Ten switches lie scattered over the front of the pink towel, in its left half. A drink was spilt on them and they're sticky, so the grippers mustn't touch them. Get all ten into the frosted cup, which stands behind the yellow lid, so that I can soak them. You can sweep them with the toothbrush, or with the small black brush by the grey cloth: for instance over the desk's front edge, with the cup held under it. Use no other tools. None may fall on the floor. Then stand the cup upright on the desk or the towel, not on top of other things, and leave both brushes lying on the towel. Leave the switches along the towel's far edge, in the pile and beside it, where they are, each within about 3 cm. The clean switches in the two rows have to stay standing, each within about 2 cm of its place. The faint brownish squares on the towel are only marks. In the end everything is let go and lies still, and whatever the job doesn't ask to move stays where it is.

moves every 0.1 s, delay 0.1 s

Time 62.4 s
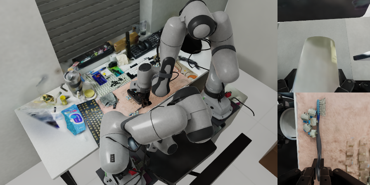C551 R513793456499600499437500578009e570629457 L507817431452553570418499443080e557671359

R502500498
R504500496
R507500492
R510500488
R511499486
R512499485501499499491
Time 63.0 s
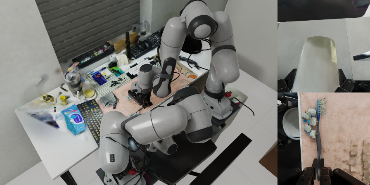C551 R515793454499600499437500578009e571629456 L507817431452553570417499443080e557671359

R512498486
R512497486501500499491
R512497486
R511497487
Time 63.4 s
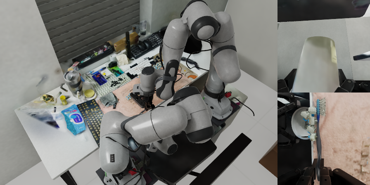C551 R518793450500600500437500578009e572628453 L507817431452553570417499444080e557671359

R510497487
R510497488
R506488492
R502478496
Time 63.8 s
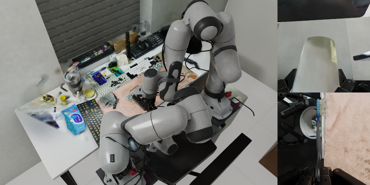C551 R523792445501600500437500578009e574626451 L507817431452553570417499444080e557671359

R499468499
R500463501
R502470501
R503480501
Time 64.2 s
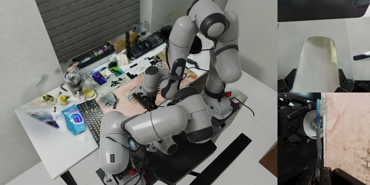C551 R522787444499600500437500578009e579623451 L507817431452553570417499443080e557671359

R504490500
R504496500
R503498500
R501498501
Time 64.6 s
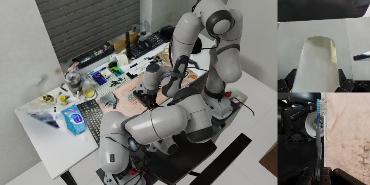C551 R523782444499600500437499578009e584620452 L507817431452553570417499444080e557671359

R500498501
R498498500
R497499500
R497499500
